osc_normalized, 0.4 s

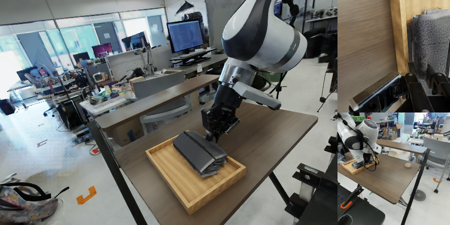R 585 125 45, 11 52 -84, 18 83 54, 19. Camera 279 424 348, 80 -45 -40, -56 -80 -21

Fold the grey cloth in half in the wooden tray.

[-0.018, -0.050, 0.137, -0.077, 0.007, 0.088, -0.09]
